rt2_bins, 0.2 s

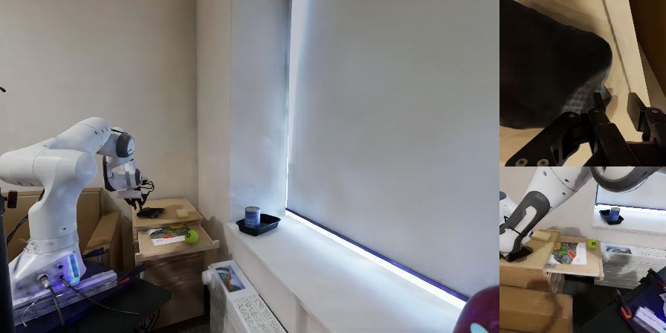R 671 487 45, 32 19 -93, -52 86 0, 31. Camera -364 -844 524, 88 46 -13, 46 -89 2

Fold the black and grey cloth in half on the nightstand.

0 128 128 124 128 128 128 165
